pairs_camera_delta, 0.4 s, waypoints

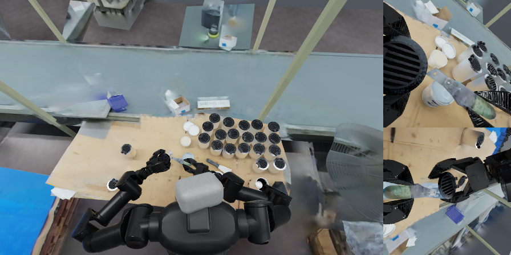R -43 217 1166, -72 -26 64, 23 -96 -13, 24. L -156 192 1242, 52 -29 81, 39 92 7, 81. Camera 1345, -2 -43 -90

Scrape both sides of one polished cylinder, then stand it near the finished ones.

R: position x=-6 y=+0 z=+2 rotation rx=+0.0 ry=+0.1 rz=+0.1 grip=-24 | L: position x=+1 y=+0 z=+0 grip=-42
